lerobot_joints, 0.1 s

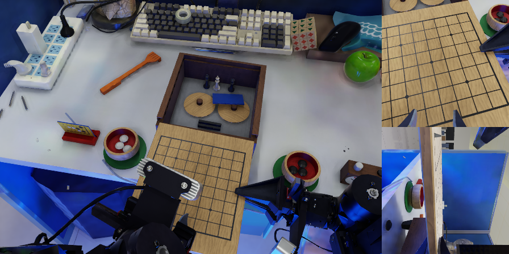R joints 9 122 33 90 -76 -91, 307 -84 97, 9 100 0, -1 0 100, 6. L joints -67 81 52 -21 -35 -32, 236 18 154, 72 -26 -64, -35 -94 0, 29. Camera 75 -28 605, 57 8 -82, 13 -99 0
{"right_j1.pos": 9.2, "right_j2.pos": 122.2, "right_j3.pos": 33.4, "right_j4.pos": 90.2, "right_j5.pos": -76.2, "right_j6.pos": -91.1, "right_grip.pos": 7, "left_j1.pos": -67.4, "left_j2.pos": 80.9, "left_j3.pos": 52.3, "left_j4.pos": -21.1, "left_j5.pos": -35.3, "left_j6.pos": -32.2, "left_grip.pos": 33}

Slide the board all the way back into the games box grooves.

{"right_j1.pos": 8.4, "right_j2.pos": 123.1, "right_j3.pos": 34.6, "right_j4.pos": 89.8, "right_j5.pos": -76.9, "right_j6.pos": -90.8, "right_grip.pos": 0, "left_j1.pos": -67.4, "left_j2.pos": 80.9, "left_j3.pos": 52.3, "left_j4.pos": -21.1, "left_j5.pos": -35.3, "left_j6.pos": -32.2, "left_grip.pos": 34}
